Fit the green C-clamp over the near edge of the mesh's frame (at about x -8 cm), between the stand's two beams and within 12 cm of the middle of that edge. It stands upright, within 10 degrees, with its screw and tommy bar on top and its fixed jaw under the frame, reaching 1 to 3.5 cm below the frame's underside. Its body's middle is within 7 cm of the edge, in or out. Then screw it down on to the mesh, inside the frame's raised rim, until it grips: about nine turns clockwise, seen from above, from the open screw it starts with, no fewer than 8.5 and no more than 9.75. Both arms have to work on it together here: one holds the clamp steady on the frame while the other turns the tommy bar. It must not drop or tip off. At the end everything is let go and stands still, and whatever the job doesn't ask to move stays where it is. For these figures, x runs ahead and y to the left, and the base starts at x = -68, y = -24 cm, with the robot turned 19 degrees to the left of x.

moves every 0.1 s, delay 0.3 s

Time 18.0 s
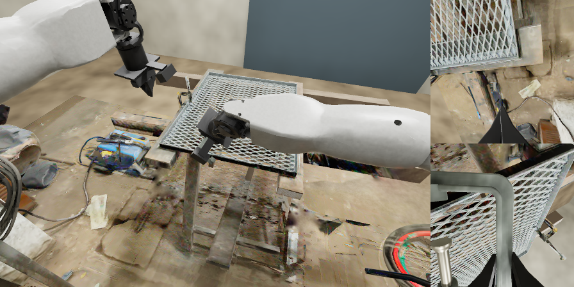C543 R501607377473573563418449525014e619562310 L458578388508598516454518413000e392541291 E500544

R500490477515487498490
R502497474514487497490
R501493476515487498490e520513485
R499484480516486499490e519518483
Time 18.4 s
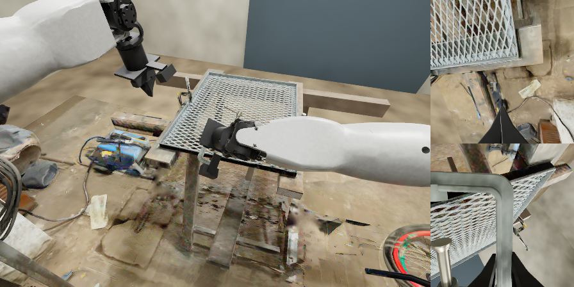C543 R500603369463560571414450497014e626565306 L458578388508598516454518413000e392541291 E500544

R500489478515487499490
R503498478512489498490 L515498497
R501492483511491499490e514514486 L529496493
R500486487512492499490e512518485 L539495492
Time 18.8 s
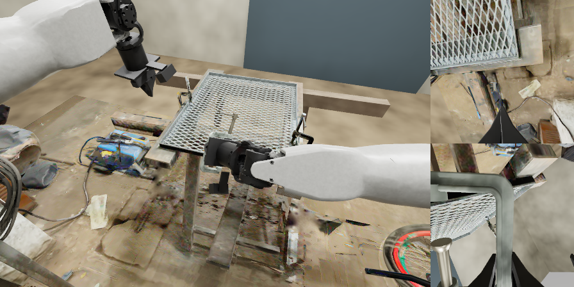C543 R500603359451548573415457471014e633569300 L458578388508598516454518413000e392541292 E500544

R500491491507495500490 L531495494
R501500488505494499490 L528495494
R500493490509493500490 L531494493
R500489489512491500490e512513485 L536493492
